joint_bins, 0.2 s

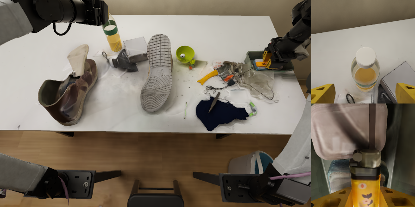R joints -17 144 131 -78 -1 69, 459 -449 38, -2 2 -100, -100 -7 2, 23. L joints -11 102 85 -19 -1 -1, 509 209 221, 79 -15 -59, -18 -98 1, 58. Camera 57 2 542, 39 1 -92, 2 -100 -1

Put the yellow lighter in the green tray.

128 127 127 129 127 127 97 128 128 128 128 128 128 157
